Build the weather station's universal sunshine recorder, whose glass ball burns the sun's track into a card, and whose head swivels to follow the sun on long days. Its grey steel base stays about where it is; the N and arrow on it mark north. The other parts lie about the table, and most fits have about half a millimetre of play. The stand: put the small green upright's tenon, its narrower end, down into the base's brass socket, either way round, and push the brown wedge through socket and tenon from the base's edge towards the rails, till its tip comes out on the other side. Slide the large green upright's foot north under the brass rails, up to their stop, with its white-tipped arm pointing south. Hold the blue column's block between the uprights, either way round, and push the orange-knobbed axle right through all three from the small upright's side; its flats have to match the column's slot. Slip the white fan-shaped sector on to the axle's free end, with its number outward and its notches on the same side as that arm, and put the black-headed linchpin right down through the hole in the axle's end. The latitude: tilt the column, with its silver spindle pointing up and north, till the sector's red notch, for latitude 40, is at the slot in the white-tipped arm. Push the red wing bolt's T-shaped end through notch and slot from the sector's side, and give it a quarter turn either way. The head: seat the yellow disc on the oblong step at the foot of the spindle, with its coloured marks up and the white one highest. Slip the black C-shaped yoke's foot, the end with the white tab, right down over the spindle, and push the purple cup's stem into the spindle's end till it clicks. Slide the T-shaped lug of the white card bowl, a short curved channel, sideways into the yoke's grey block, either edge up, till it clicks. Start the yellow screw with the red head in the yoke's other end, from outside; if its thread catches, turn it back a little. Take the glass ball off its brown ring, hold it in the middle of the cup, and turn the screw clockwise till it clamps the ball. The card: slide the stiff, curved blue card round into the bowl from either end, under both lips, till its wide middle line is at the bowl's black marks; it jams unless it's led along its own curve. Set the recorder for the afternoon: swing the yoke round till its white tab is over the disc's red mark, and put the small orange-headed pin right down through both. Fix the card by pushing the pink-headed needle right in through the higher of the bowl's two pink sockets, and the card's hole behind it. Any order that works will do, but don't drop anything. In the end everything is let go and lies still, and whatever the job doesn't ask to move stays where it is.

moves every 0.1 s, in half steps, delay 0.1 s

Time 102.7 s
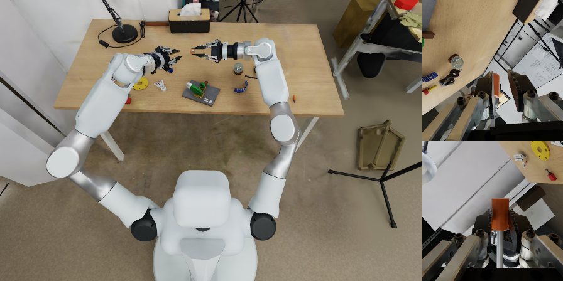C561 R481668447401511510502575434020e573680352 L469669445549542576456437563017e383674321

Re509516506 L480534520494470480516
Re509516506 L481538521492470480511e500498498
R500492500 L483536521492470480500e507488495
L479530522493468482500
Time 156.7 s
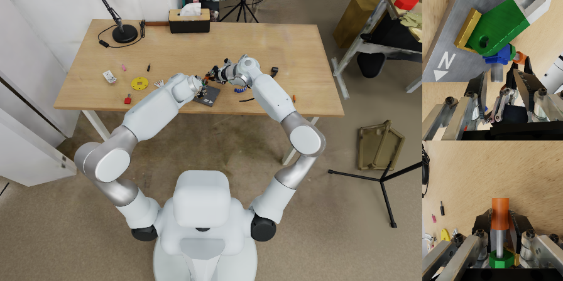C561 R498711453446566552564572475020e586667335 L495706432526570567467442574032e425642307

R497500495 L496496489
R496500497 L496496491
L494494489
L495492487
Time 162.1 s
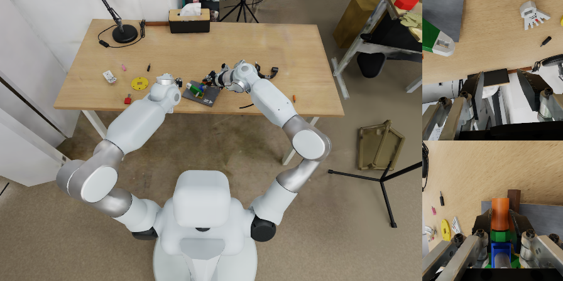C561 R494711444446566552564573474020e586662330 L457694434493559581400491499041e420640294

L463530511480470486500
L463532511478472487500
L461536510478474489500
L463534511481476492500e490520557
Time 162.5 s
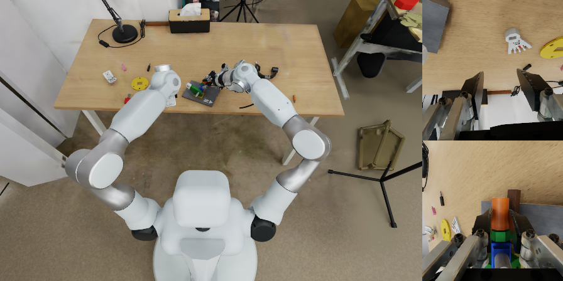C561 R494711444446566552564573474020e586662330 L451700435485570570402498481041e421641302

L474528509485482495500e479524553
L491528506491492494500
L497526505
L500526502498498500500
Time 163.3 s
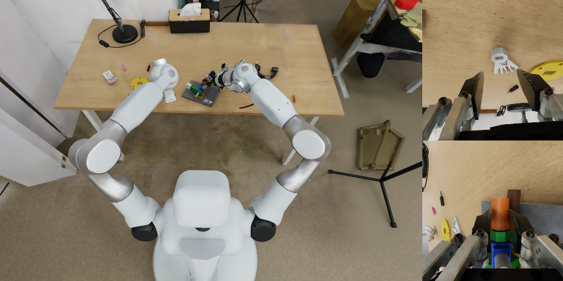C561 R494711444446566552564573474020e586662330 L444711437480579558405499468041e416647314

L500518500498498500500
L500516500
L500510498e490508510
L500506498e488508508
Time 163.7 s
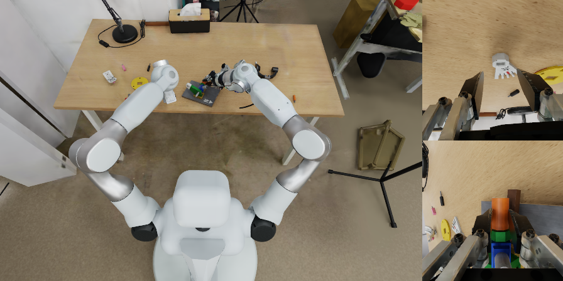C561 R494711444446566552564573474020e586662330 L444713437479579558406500467041e416648315

L502506498
L502504500
L500504500
hold
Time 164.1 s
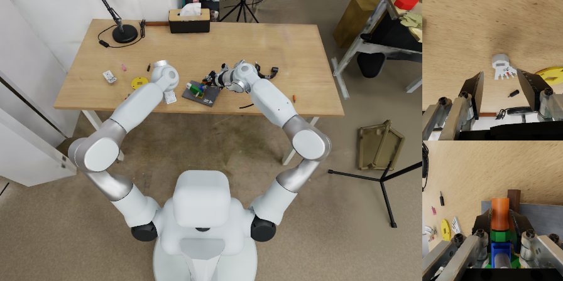C561 R494711444446566552564573474020e586662330 L444713437480579558406500467041e414648315

hold
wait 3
L497510505
L494520511
L494524511
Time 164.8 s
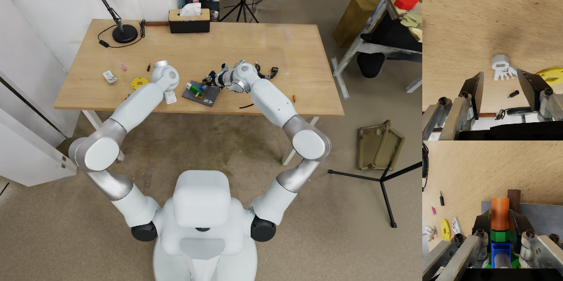C561 R494711444446566552564573474020e586662330 L444714437479579558406499467041e414649316

L492518509
L494512507
L494512507
L496512509e487512512
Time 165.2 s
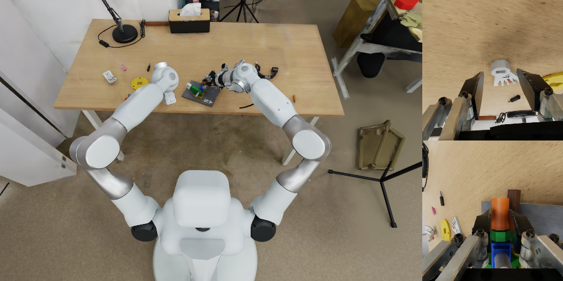C561 R494711444446566552564573474020e586662330 L443718439479579558406499467041e414650318

L496514509e487512514
L496512507
L497504504500500498471
L500500502500500498471
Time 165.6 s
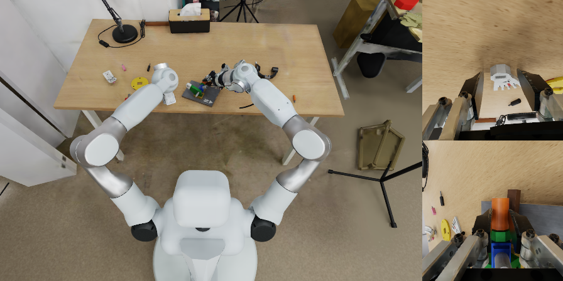C561 R494711444446566552564573474020e586662330 L442720440479579557406499467037e413651320

L500500502500500498479
L502500502500500500489
L502500500500500500489
L500500500500500500489
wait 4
L498476498504502499490
L495452497507502497490
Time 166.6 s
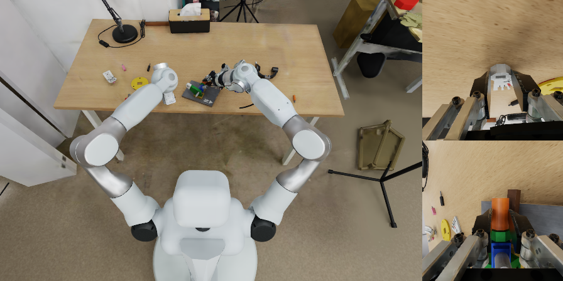C561 R494711444446566552564573474020e586662330 L442720441480579558406500467024e411652319

L488458489519510498490
L483480484529516496490
L481508472527524497490
L484514468526528503490
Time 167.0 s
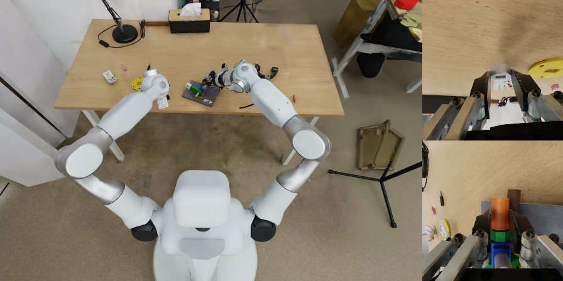C561 R494711444446566552564573474020e586662330 L439712440487569571403507475024e401653310

L484510468524530505490
L488510469519532506490
L485508472515534507490
L485508472513536509490
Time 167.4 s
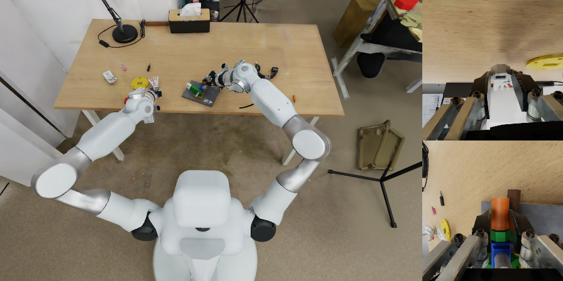C561 R494711444446566552564573474020e586662330 L435713435502556583400506499024e383662298

L482506476508534510490
L482506476504536511490
L482500480500536512490
L477500483496534511490
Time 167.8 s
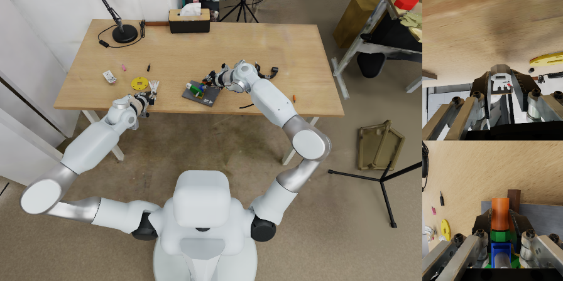C561 R494711444446566552564573474020e586662330 L432715430521553582404497526024e371674290

L477494485491532513490
L473496484487530512490e515476489
L472494486485530511490e532450494
L468494487483528511490
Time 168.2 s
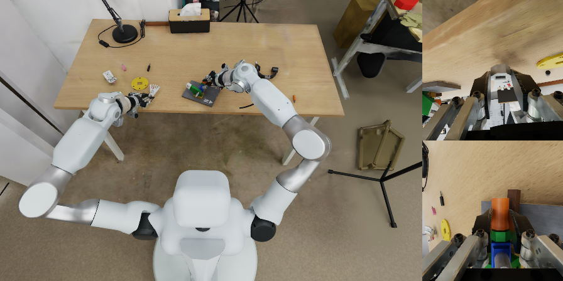C561 R494711444446566552564573474020e586662330 L430716425536561570414492551024e370676289

L467496489480524510490
L469500490476522509490e560434535
L475500493476518509490e572426539
L470502496480514510490
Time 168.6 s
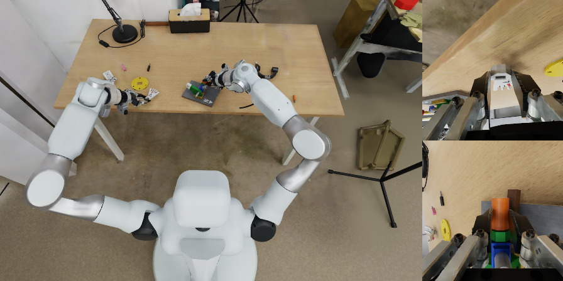C561 R494711444446566552564573474020e586662330 L427716421544574551427496568024e378666293

L480504500489508504490
L487506505e534472511
L495512503498500502490e538468504
L494514499
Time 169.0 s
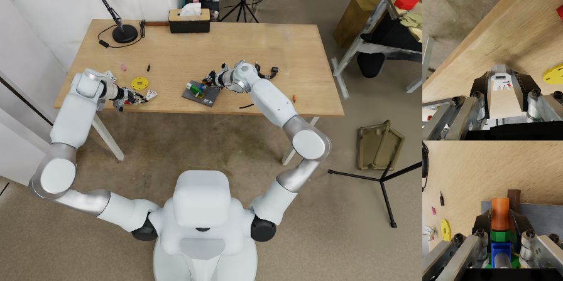C561 R494711444446566552564573474020e586662330 L424717420545578543431500572024e386659298

L496514499
L496516499e520486504
L498510500e522484504
L496502499
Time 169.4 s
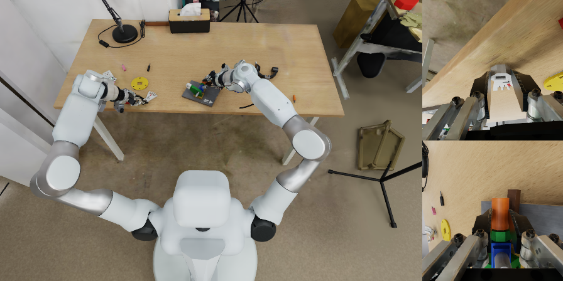C561 R494711444446566552564573474020e586662330 L424720420545579542431500572024e390656298

hold
hold
L500500500500500500519
L500500500500500500519
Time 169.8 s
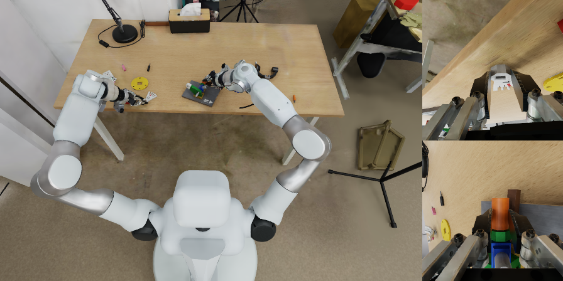C561 R494711444446566552564573474020e586662330 L423720420544579542431500572025e391655298

L500500500500500500515
hold
hold
hold
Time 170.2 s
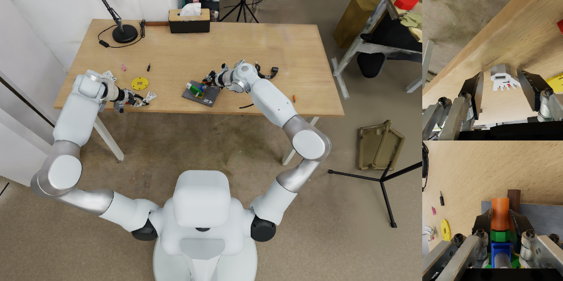C561 R494711444446566552564573474020e586662330 L423720420544579542431500572041e391655298

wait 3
L491476492500502502500
L481454482
L482454490502510513500
L491474496502520521500e546472515
L502488502501526525500e552474527
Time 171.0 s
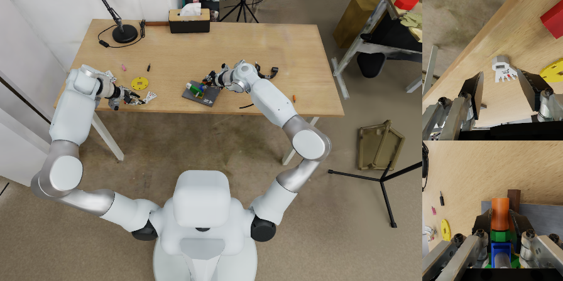C561 R494711444446566552564573474020e586662330 L421714417542582539436496577041e394653297

L495496503501526527500
L497496504501526527500
L502494502501526527500
L504492503501528527500
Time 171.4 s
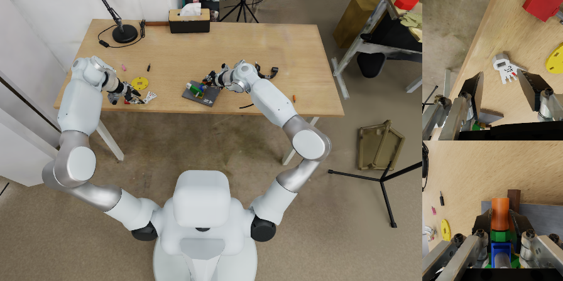C561 R494711444446566552564573474020e586662330 L421712417533589532454485588041e403649303

L504494503501528527500
L504494503503528525500
L504494503501528525500
L504494503501526527500
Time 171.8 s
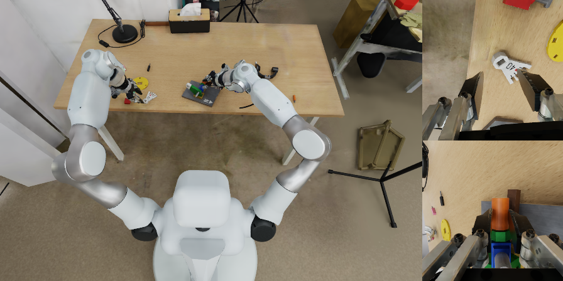C561 R494711444446566552564573474020e586662330 L422711417521594527477478595041e410647306

L505494503501526527500
L506494501501528527500
L504496503501528527500
L504496501501528525500
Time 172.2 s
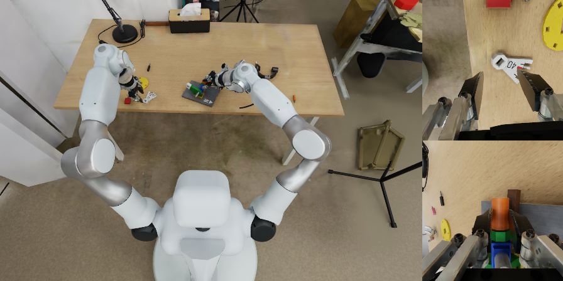C561 R494711444446566552564573474020e586662330 L422710417507597525501475597041e416645308

L504496501501528525500
L504496499501528527500
L508492500501528527500
L508494500501528525500
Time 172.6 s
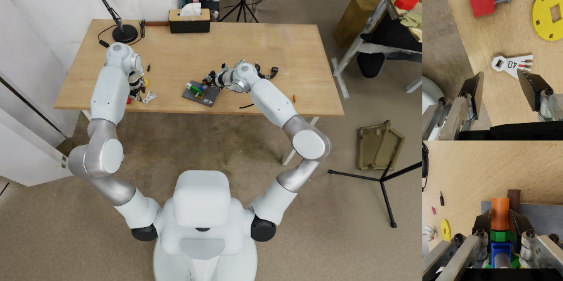C561 R494711444446566552564573474020e586662330 L422709417494597525526477594041e421643308

L506494501501528525500
L506496499501528527500
L508494500501528527500
L508496500501528527500
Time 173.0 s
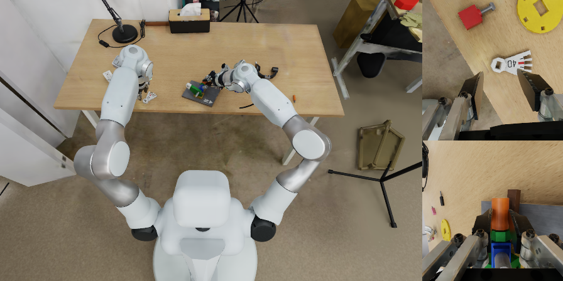C561 R494711444446566552564573474020e586662330 L423707417481594528548484586041e426641306

L506496499501528525500
L507498497501528525500e488498487
L506496499501528527500e478500489
L512512500499518514500
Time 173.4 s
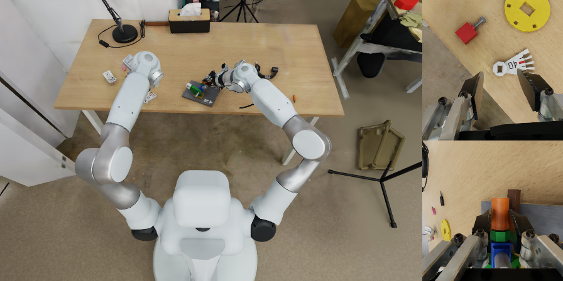C561 R494711444446566552564573474020e586662330 L423706417468589534566495575041e428640303

L511522498499508504500
L500524498500504502500
L500518500e473508505
L498516500500502502500e470508508
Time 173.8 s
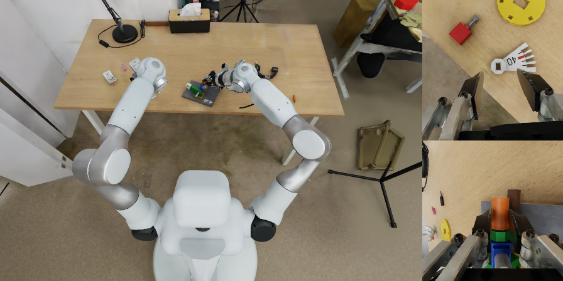C561 R494711444446566552564573474020e586662330 L424709417466587536571498570041e426640303

L502520500
L504520499500502502500
L502516500
L502510500
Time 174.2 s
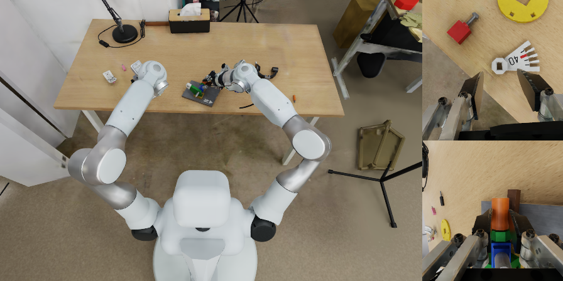C561 R494711444446566552564573474020e586662330 L424712417466587536572499569041e423641303

Le489504504
Le489504504
hold
hold
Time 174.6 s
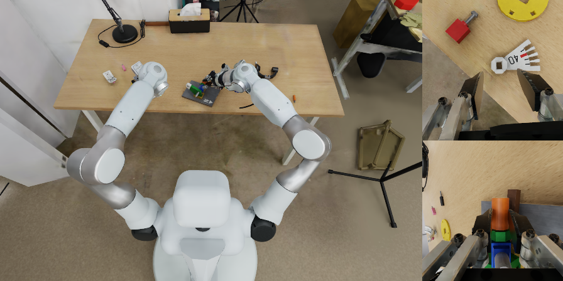C561 R494711444446566552564573474020e586662330 L425712417466587537572499569041e422642304

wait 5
L495510505
L492520509500502500500
L492524509
L493520505
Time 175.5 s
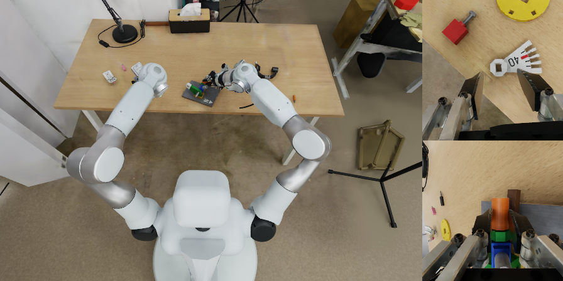C561 R494711444446566552564573474020e586662330 L424715419466587537573499569041e421642305

L495514505
L495512505
L495512505e488506510
L495514505e486508509
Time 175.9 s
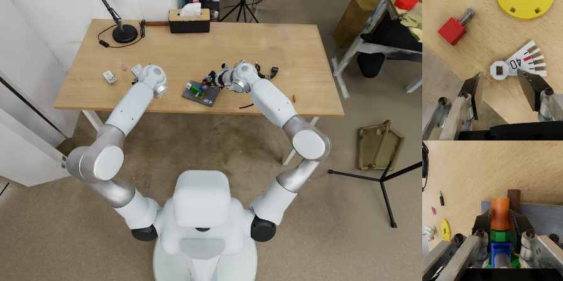C561 R494711444446566552564573474020e586662330 L423718420466586537573499569041e420643306

L497512504
L500506502500502500471
L502504502500502500471
L500504498498500500479
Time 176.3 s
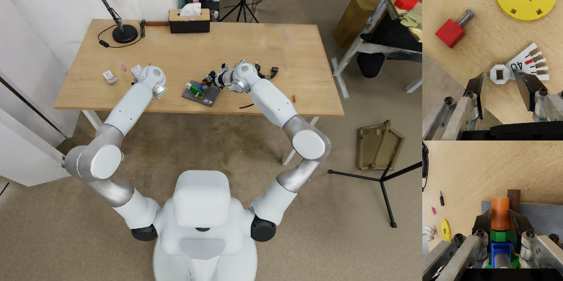C561 R494711444446566552564573474020e586662330 L422719420466586537573499568033e419644307

L500504498498500500489
L500504498498500500489
L500504498498500500489
L500504498
L500504498
L500504498
L500504498
L500504498
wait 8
L504478499500498498490
L509454498503496495490
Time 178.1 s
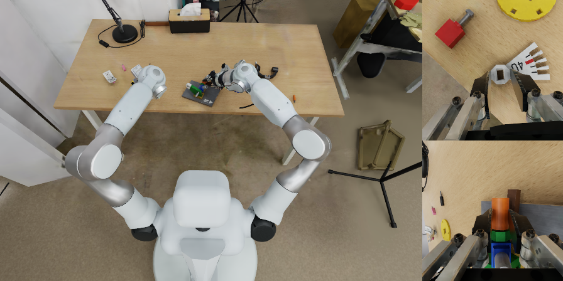C561 R494711444446566552564573474020e586662330 L422719420466587536573499569023e419644307

L524458501513490484490
L536468501523484476490
L542482496524482472490
L544488495522482472490
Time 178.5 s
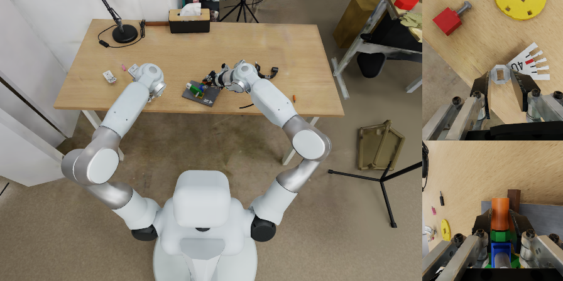C561 R494711444446566552564573474020e586662330 L428715419474588541565485574023e417643303

L544486495522482472490
L544486495522482472490
L544486495522480472490
L542488492522480472490
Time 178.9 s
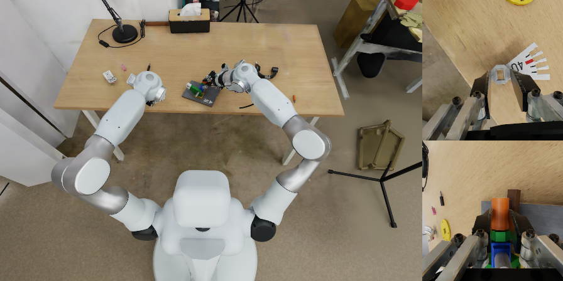C561 R494711444446566552564573474020e586662330 L437714418486586550548462579023e413643297

L542488492522482474490
L542488492522482474490
L544488493522482472490
L542486492522482472490
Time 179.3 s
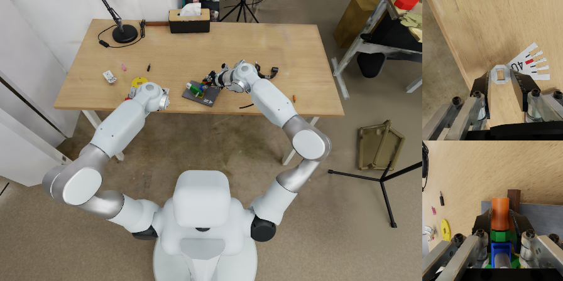C561 R494711444446566552564573474020e586662330 L446714417496580560526443578023e408644291

L542488492522482474490
L542488492524482474490
L543488490522482474490
L543488490522482474490e504496478
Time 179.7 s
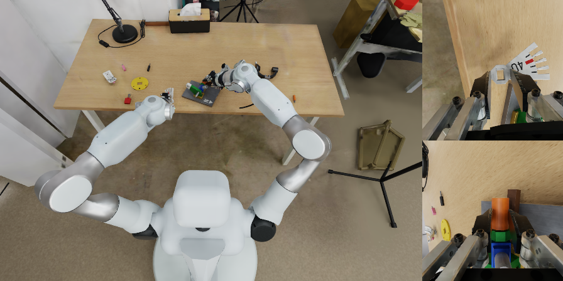C561 R494711444446566552564573474020e586662330 L455713415502570571502429570023e402646288

L544488493522482474490e519488477
L537488491523480476490
L538490491522480474490
L543494490520482473490e533482488
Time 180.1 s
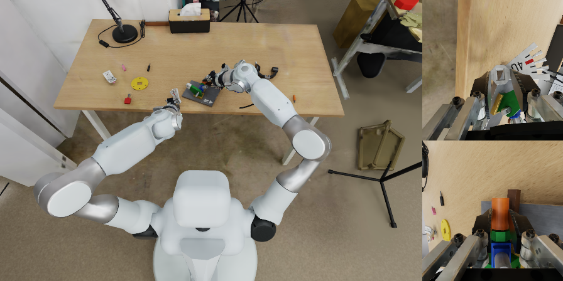C561 R494711444446566552564573474020e586662330 L463712414505560580479422559023e402646287

L543492490521482476490e562470478
L536484493525480477490
L538488491523482476490
L543492490519484475490e551484510
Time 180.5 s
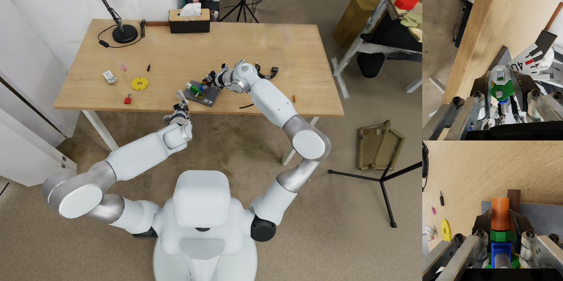C561 R494711444446566552564573474020e586662330 L472712412503545589452423541023e412642286

L528492493513492486490e529490510
L522490504509494494490
L522488513510492490490
L525486515510494492490e513500537
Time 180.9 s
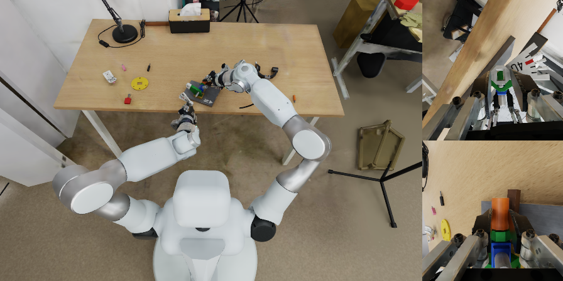C561 R494711444446566552564573474020e586662330 L477713412501539592441426532023e418640289

L515486515507496495490e494506538
L511486517
L509484516
L509484516
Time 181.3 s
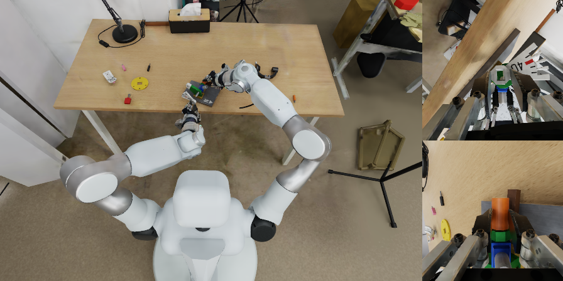C561 R494711444446566552564573474020e586662330 L481713414500536593437428527023e419641296

L509486516e488510528
L509484516e481512531
L506486511
L503484505
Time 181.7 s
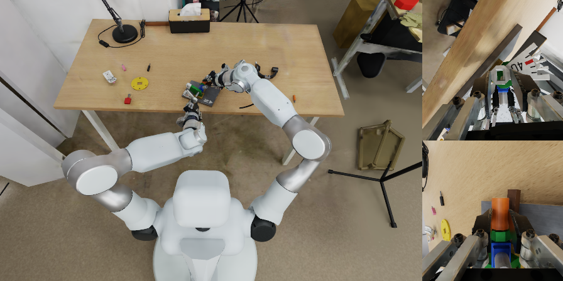C561 R494711444446566552564573474020e586662330 L482713417500536593437428528023e418642300

L499482504
L500482502
L502484502
L502484502
L500486502
L500492502
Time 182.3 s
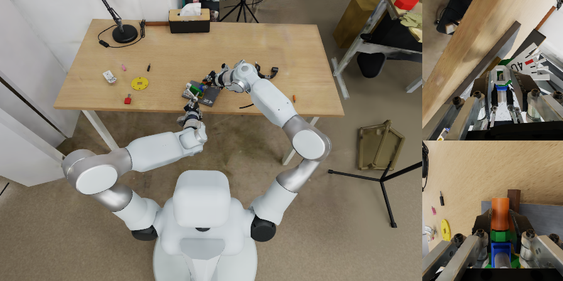C561 R494711444446566552564573474020e586662330 L482712417500535594437427527023e418642301

L500496502
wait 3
L500498502
L501498504502496502490
L504500509
